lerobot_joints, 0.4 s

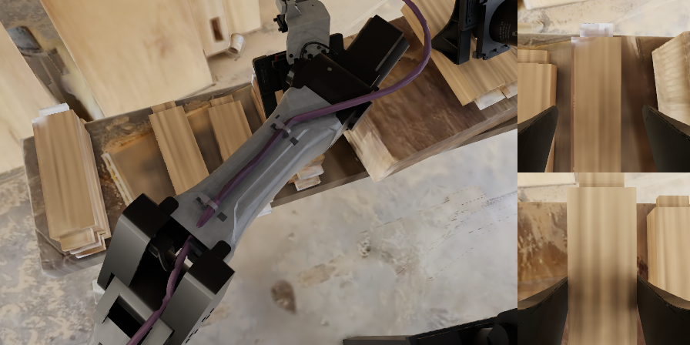R joints -9 96 77 -20 -18 -17, 465 -336 179, 78 19 -59, 27 -96 4, 60. L joints -50 141 133 -49 -40 -50, 436 -77 111, 76 9 -65, 17 -98 7, 83. Camera 96 94 660, 36 -15 -92, -19 -98 9
{"right_j1.pos": -8.5, "right_j2.pos": 96.0, "right_j3.pos": 77.0, "right_j4.pos": -19.7, "right_j5.pos": -17.8, "right_j6.pos": -16.8, "right_grip.pos": 69, "left_j1.pos": -50.4, "left_j2.pos": 140.9, "left_j3.pos": 133.2, "left_j4.pos": -49.5, "left_j5.pos": -39.8, "left_j6.pos": -49.6, "left_grip.pos": 95}

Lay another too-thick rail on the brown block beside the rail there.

{"right_j1.pos": -8.5, "right_j2.pos": 102.5, "right_j3.pos": 76.9, "right_j4.pos": -19.5, "right_j5.pos": -17.7, "right_j6.pos": -16.8, "right_grip.pos": 53, "left_j1.pos": -50.4, "left_j2.pos": 145.6, "left_j3.pos": 133.3, "left_j4.pos": -49.3, "left_j5.pos": -39.9, "left_j6.pos": -49.6, "left_grip.pos": 96}
